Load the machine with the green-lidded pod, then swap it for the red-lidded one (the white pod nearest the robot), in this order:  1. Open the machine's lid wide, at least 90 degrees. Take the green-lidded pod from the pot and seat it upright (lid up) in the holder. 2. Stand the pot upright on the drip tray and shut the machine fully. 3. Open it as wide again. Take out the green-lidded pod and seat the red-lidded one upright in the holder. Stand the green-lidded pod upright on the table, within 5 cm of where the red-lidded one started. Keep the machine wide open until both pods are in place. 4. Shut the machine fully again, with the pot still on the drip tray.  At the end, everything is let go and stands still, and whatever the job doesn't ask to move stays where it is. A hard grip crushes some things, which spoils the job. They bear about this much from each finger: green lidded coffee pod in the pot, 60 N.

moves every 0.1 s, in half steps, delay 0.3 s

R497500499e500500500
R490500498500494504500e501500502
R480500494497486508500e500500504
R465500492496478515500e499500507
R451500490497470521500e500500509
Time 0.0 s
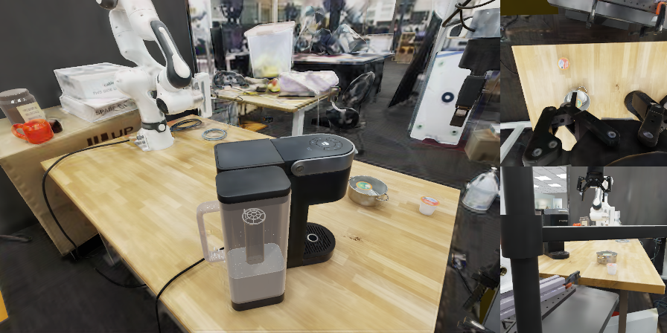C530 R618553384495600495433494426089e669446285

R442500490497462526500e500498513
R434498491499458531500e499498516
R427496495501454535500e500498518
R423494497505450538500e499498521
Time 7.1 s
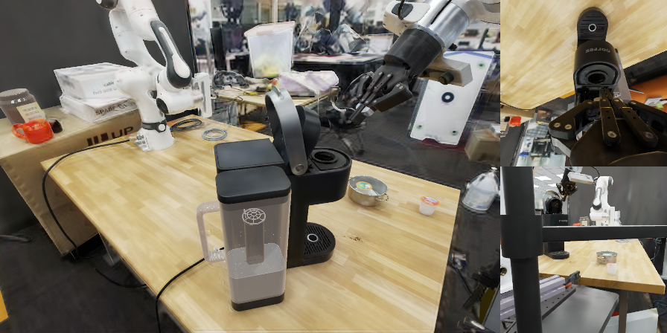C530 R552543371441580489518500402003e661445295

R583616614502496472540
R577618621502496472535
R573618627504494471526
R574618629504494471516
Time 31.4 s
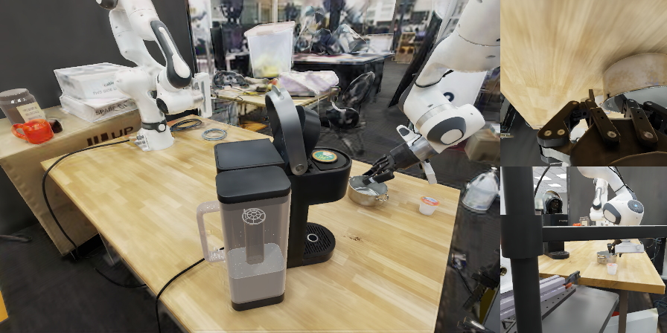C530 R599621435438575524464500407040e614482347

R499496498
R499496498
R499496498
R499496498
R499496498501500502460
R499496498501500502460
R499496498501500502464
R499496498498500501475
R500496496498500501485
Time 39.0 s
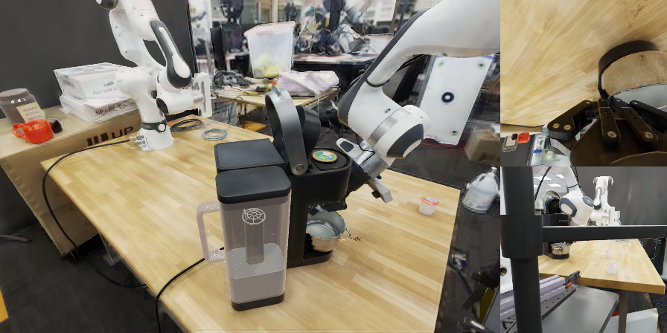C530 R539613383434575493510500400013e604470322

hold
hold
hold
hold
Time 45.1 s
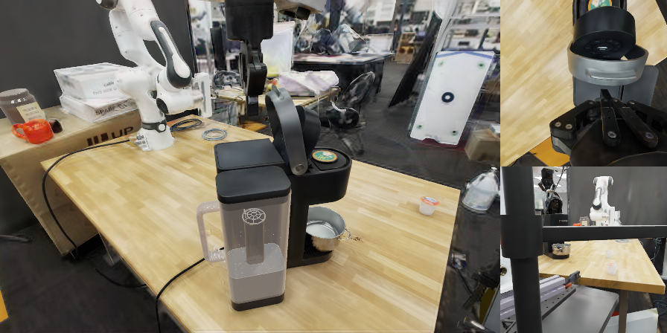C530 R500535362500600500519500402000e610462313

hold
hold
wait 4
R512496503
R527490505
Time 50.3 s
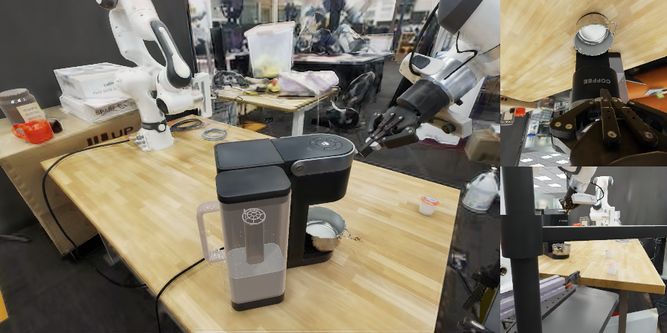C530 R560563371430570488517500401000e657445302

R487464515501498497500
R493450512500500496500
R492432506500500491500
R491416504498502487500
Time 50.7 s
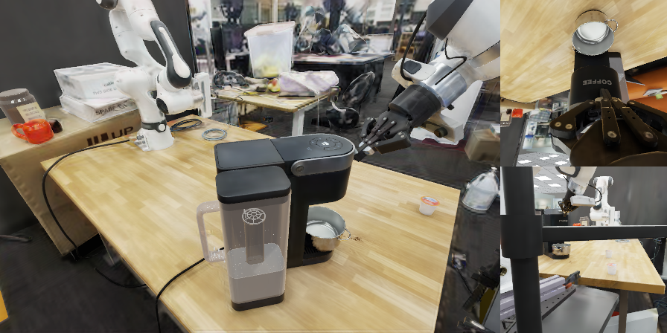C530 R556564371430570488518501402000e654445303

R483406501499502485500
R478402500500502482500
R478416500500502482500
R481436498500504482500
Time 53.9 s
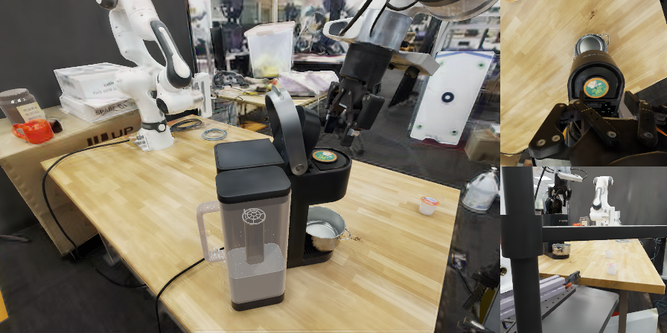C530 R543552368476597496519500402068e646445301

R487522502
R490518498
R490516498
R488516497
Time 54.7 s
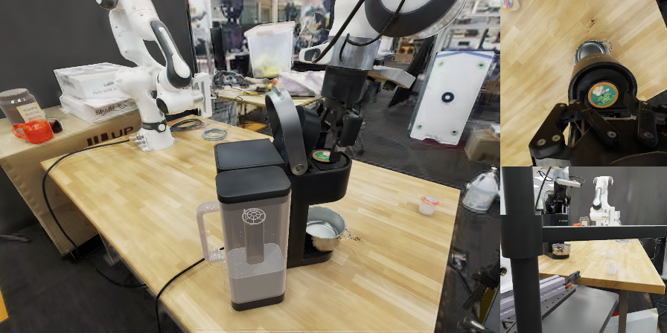C530 R540562369489599496518498402067e635448307

R485502501504500505500
R483500501504500505500
R483500501504500505500
R483500501504500505500
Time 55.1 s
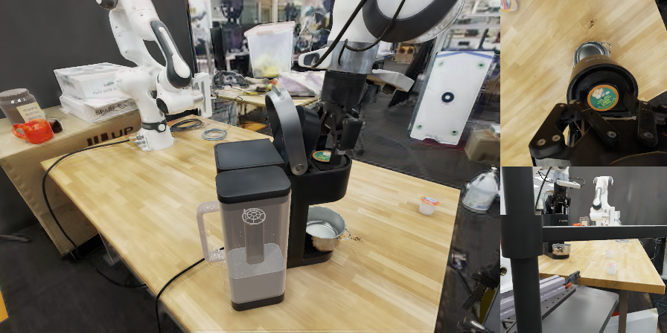C530 R540563368490599496518498402067e635449307

R487500500
R490502498
R497502499
hold
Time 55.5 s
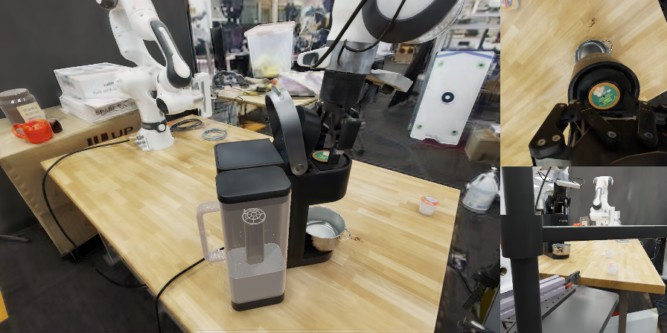C530 R539563369489599497518499402067e634449307

hold
R504500500
R504500500
R504500500
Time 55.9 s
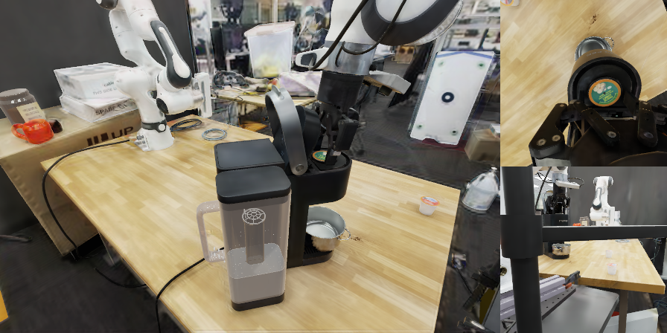C530 R537563369488599498518500402067e634449307

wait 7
R499498498500500500460
R500498500500500500460
R501498497500500500460
R502504499500500500460
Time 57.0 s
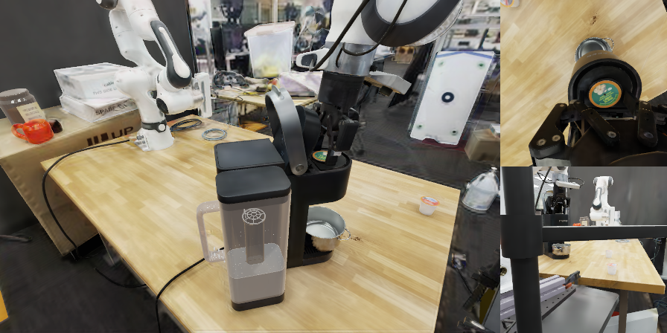C530 R538563369488599498518500402066e634449307

R502510499497500499460
R500508500497500499460
R500508500497500499460
R500508500
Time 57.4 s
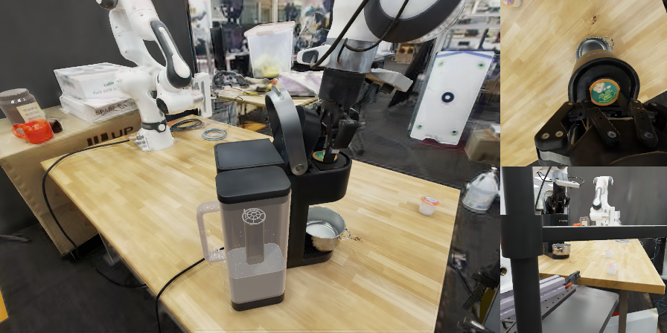C530 R538562369488599498518501402049e635448307

R500508500
R500508500
R500508500
R500502500
R500496500
R500486500
R500474500
R500456500
R500436500
R500416500
R499398498
R521394501
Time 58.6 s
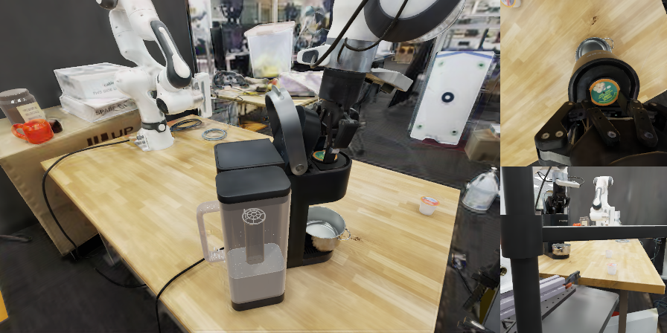C530 R538562369488599498518500402049e635448307

R542396504
R585416522
R624432537
R654460545
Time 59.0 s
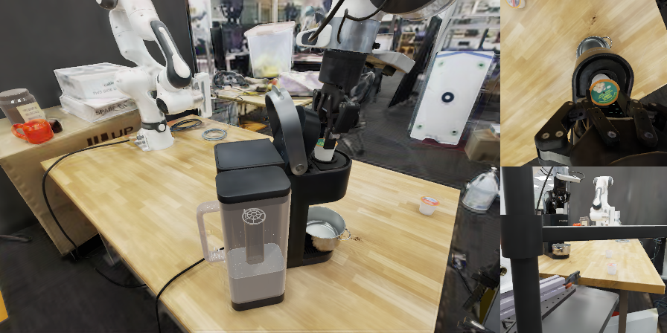C530 R538553370488599497518499402049e638448306

R670482546
R666514539503494501490
R657540532503494501490
R640566529504494503490
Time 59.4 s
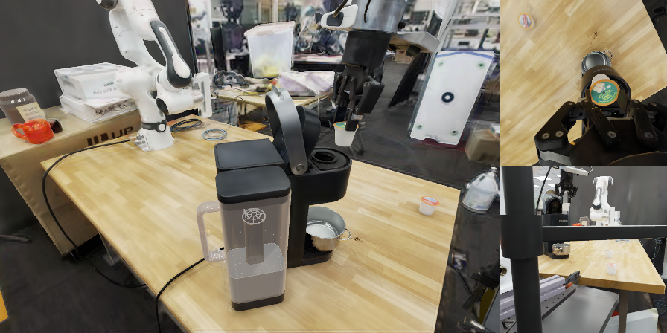C530 R553548377489599497516499401049e645446303

R625582531506494504490
R614596530506492504490
R606602532506492504490
R597608536506494504490
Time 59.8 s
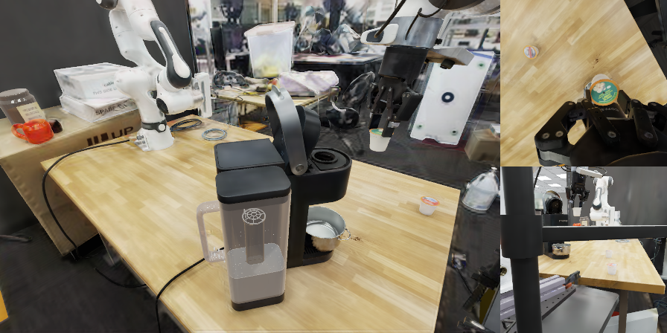C530 R576557384490599495515497401049e652445302

R589614540504494505490
R586618541504494505490
R586622546504496503490
R585624548504496503490
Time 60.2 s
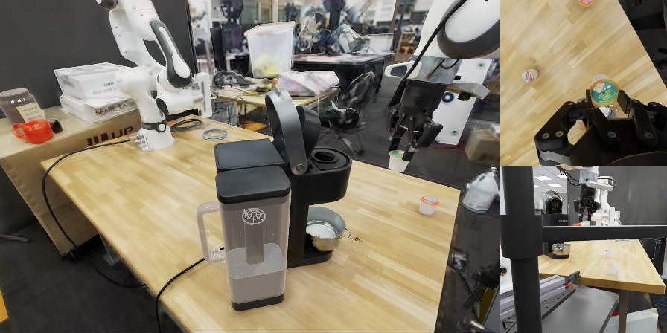C530 R592572387490599496516498401049e653445304

R586624550503496501490
R574608549504494500490
R562594546504494500490
R529554542505494502490
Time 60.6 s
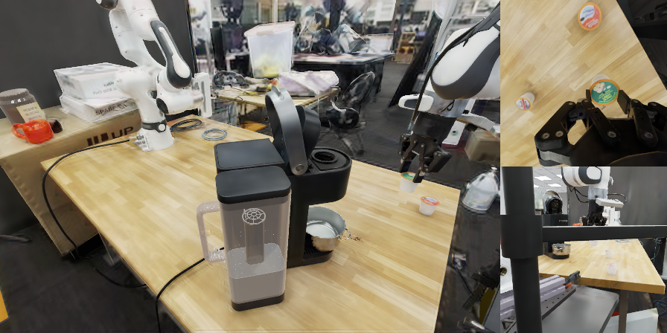C530 R608594392488599496516498401049e644449315

R501524535504494505490
R483500530504494505490
R474486525505494506490
R475482523505494506490
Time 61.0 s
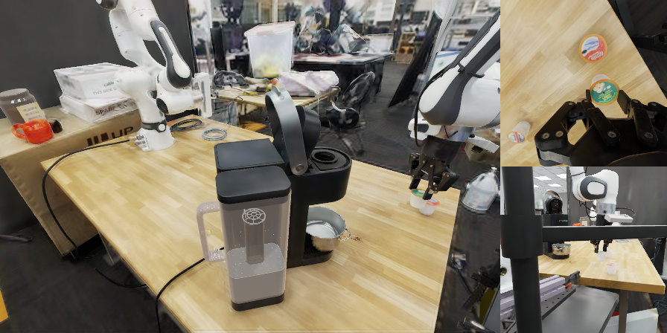C530 R620609395491599496516497401049e636454326

R479482521505496506490
R484484517503496505490
R489488510
R495492503
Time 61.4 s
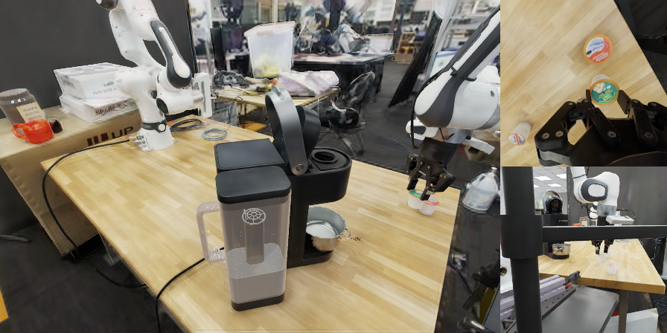C530 R619610397490599497517498401049e634455328

R496494497
R499496494
R498496492
R498496492
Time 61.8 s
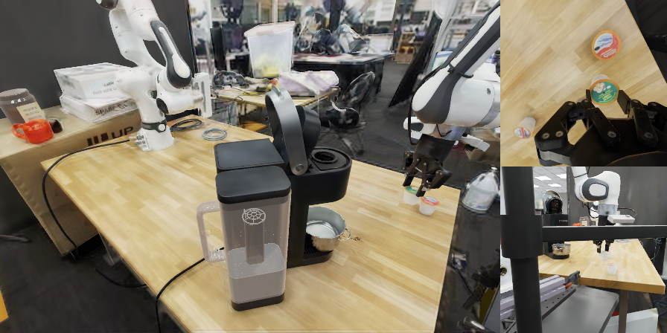C530 R618609399489599498518500402049e635455328

R498496492
R498498492
R501498493
R502500495
R502500495
hold
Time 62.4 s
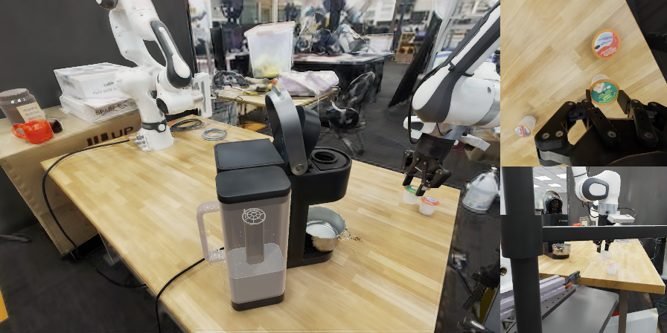C530 R618608399488599498519500402049e635455328

hold
hold
hold
hold
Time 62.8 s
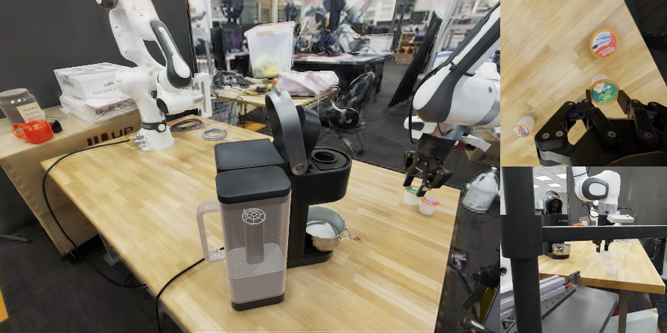C530 R618608398488599497519499402049e635455327

R503516501
R504532500
R505544502
R504554505
R507556510
R505546515505500496490
R504542522506500495490
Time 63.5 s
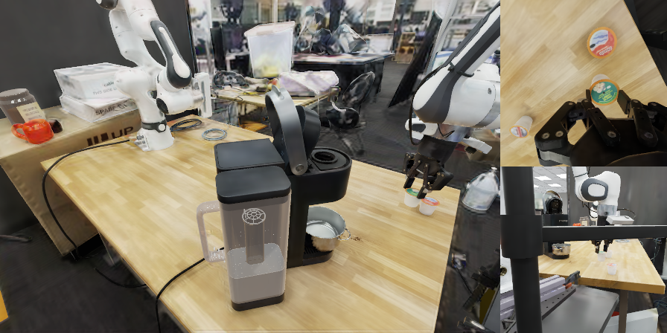C530 R617609397487599496518499402049e635455328

R502538523506500495490
R502538523506500495490
R502538523505498496490
R504538522505498496490
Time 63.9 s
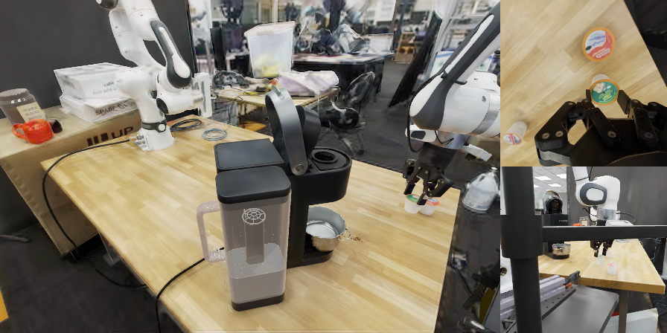C530 R618614395486599495518498402049e633457331

R504538522505500496490
R504532522506500495490
R504528522506500495490
R503526521506498495490
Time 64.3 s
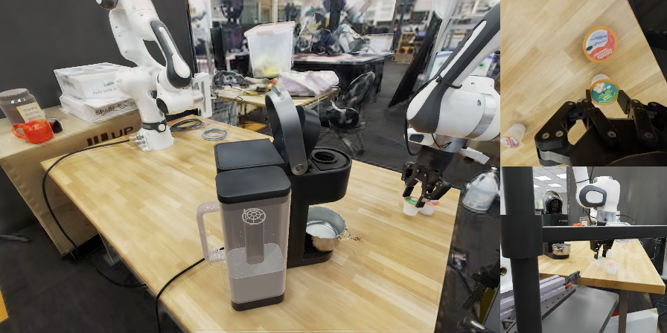C530 R618616395486599495518498402049e632459332

R503524521505498496490
R503522521505500496490
R503522521505500496490
R502520519505500496529
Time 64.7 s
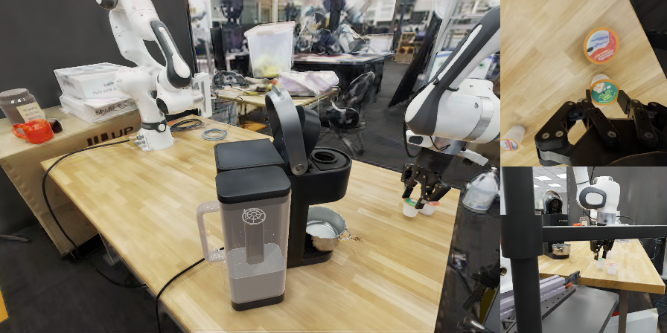C530 R618618396487599495518498402049e632459334

R502516513504500498530
R501510506502500499529
R501502502500500500521
R500496500500500500511
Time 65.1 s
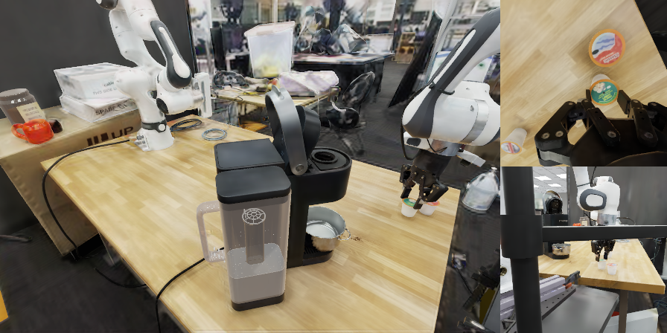C530 R618620398488599497518499402053e631461335

R500494500
R499494498
R501494497
R501494497
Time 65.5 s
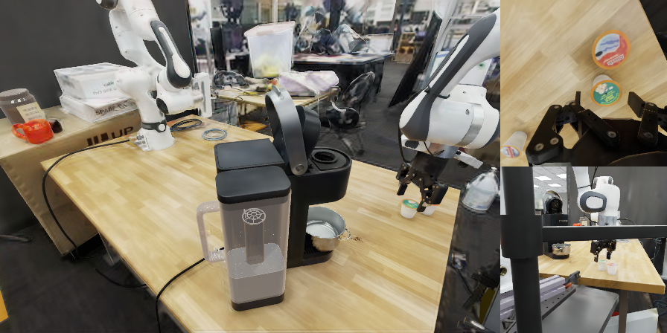C530 R618621399488599498518500402078e630462337

R501494497
R501494497
R500494496
R500494496
R500494496
R500496496
R502498495
R502498495
R502500495
R500500496
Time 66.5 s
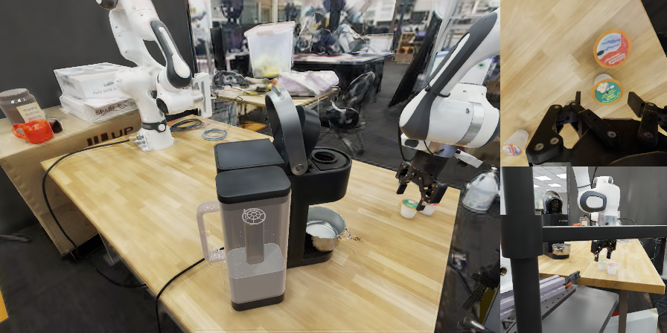C530 R618621399488599498518500402078e630462336

hold
hold
hold
hold
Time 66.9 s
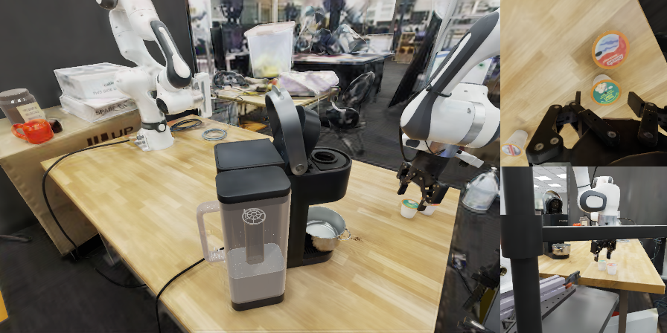C530 R618621399488599498518500402078e630462336

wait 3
R505470502
R512440503498500501500
R548446513497490508500
R580464520496482515500
R594488522495478518500
R598506525497478517500
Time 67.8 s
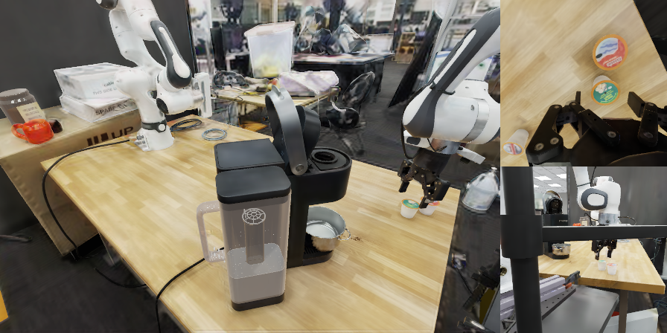C530 R620617399489599497519500402078e632460335

R561510522498484514500
R523510520500490509500
R494510516501494506500
R483510515500496504500
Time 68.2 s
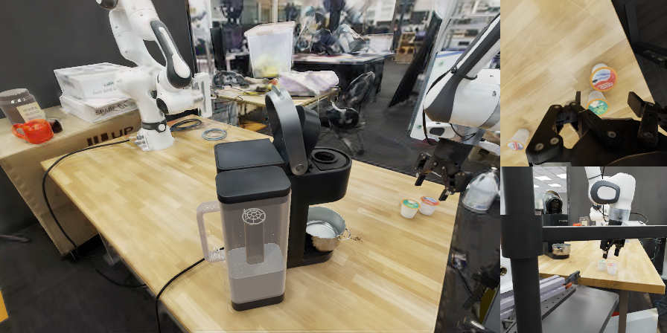C530 R634614401484598494527499404078e639458335

R484512512500496504500
R488512512
R493512512
R498512510
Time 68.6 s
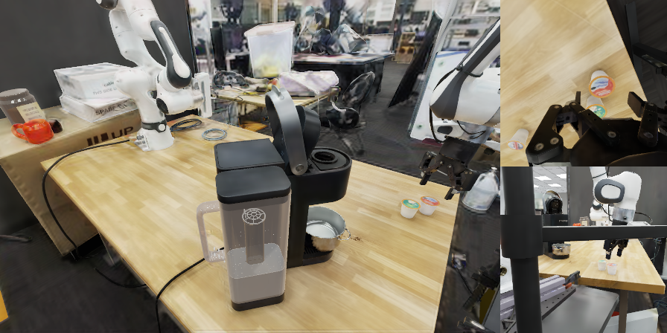C530 R636614402482598493530499404078e641458336

R501510506
R502506504
hold
hold
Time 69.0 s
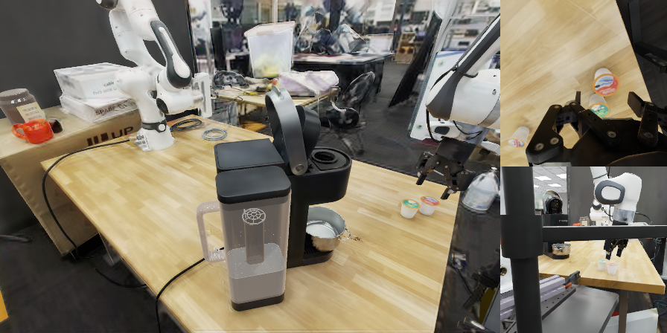C530 R634615403480598493531500405078e640459337

R502496499
R501496497
R499496498
R499496498
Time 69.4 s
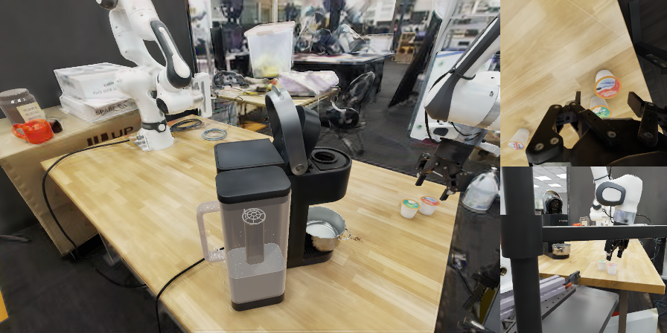C530 R635616403480598493531499405078e640460338

R499496498
R499496498
R499496498
R499496498
R499506494
R500516491
R500516491
R505524491
R507528492
R510528493
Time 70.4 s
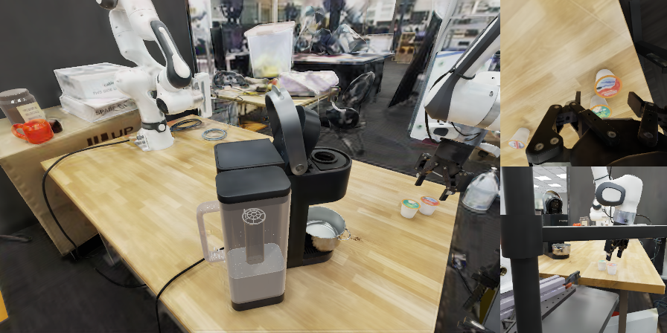C530 R634616403479598493531500405078e640460338

R510532493
R511532495
R512528497504500494500
R513528500504500494500
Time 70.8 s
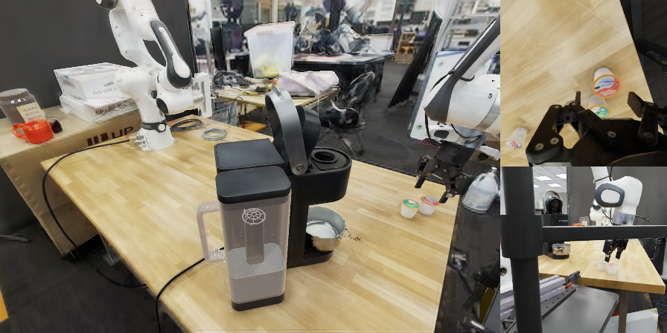C530 R634617402478597492531499405078e640460339

R515528499504500494500
R513524500504500494500
R514520502504500494500
R515518504506500493500
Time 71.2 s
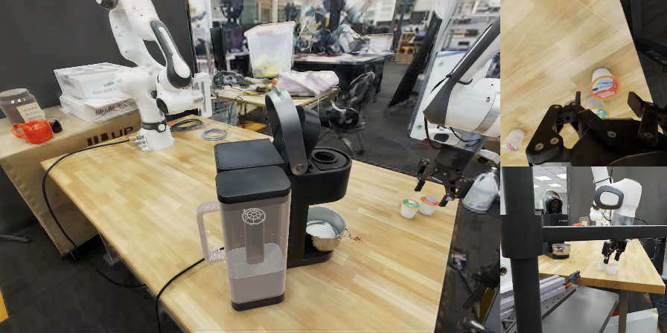C530 R633619401477597492531499405078e640461340

R513516505506500493500
R513516505506500493500
R514516502503500492500
R512514501502500495500
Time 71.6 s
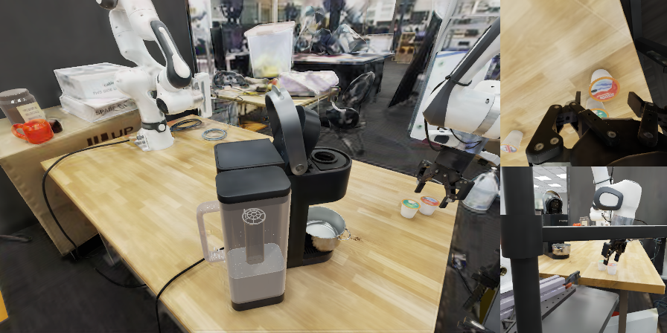C530 R633620400477597492531499405078e640462341

R509510500
R504504500
hold
hold
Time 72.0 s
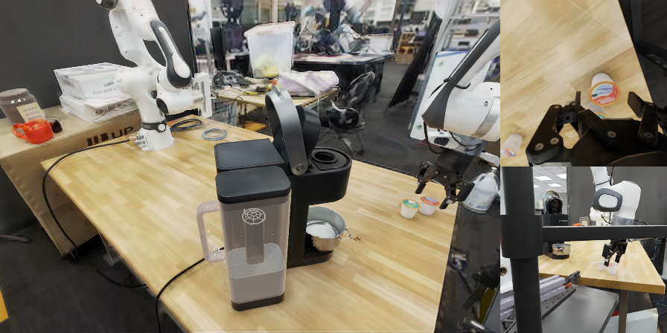C530 R635622401479598493531500405078e639463342

R498496501
R498496501
R498496501
R498496501
R498496501
R498496501
R498496501
R498496501
R498496501500500500460
R498496501500500500460
R498498501500500500460
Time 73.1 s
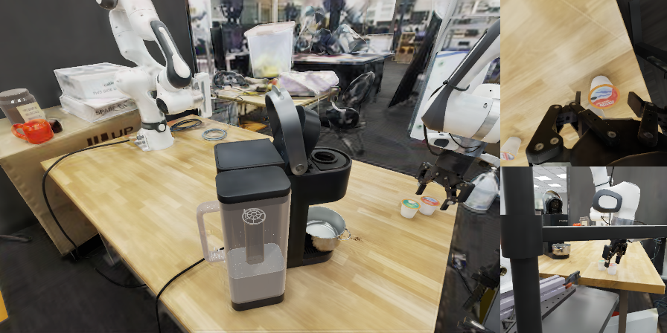C530 R635623401480598493531500405078e639463342

R498498501500500500460
R498498501500500500460
R499500498500500500460
R499500498500500500460
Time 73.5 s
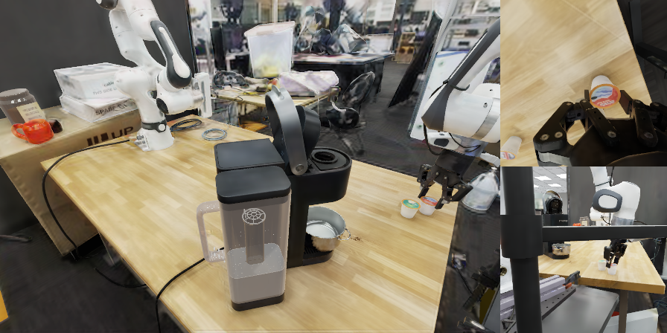C530 R635622401480598493531500405052e639463342

R499500498500500500460
hold
hold
hold
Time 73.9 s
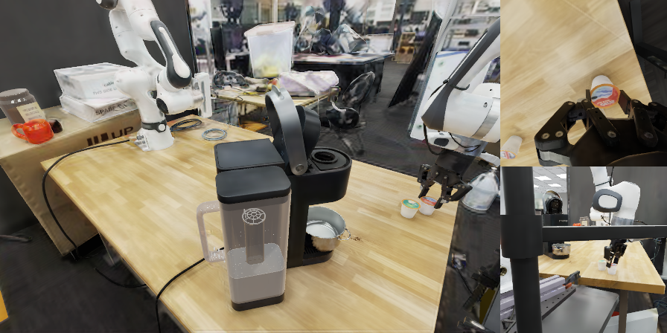C530 R635622401480598494531500405049e639462341

hold
R502474499
R502448499
R493398494
R484358485
R449340467496504502490
R418338448495508503490
R391352432495508503490
R380368424496508502490
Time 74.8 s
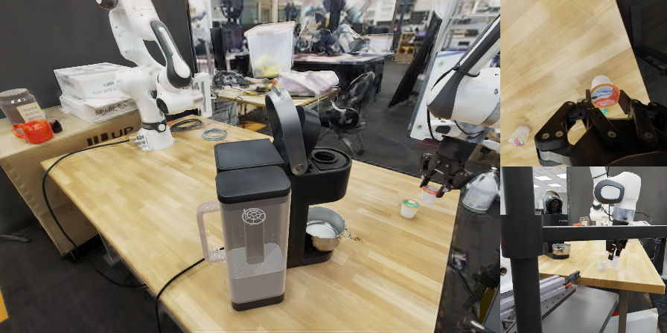C530 R634611403482598495532501405049e641457333

R380380424496508500490
R384386427496510500490
R386386432495510498490
R388386436496510497490
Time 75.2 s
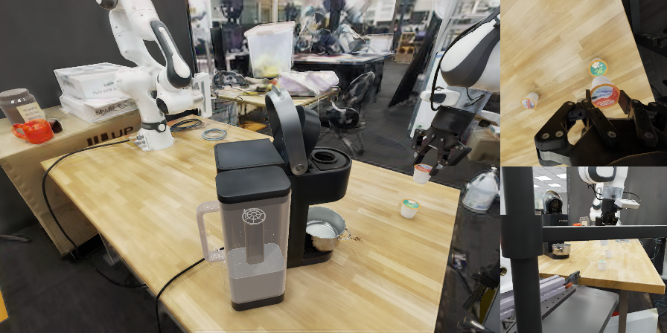C530 R620591399480598495531502405049e648448316

R388388440496510497490
R388388445497512495490
R385390448497510495490
R382394452497510493490
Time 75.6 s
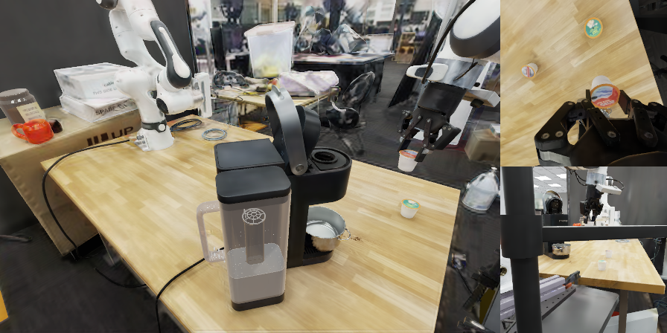C530 R600574389478597495528502404049e655445303

R378402454497510493490
R375410455497510493490
R364430460498510492490
R357446464498510490490
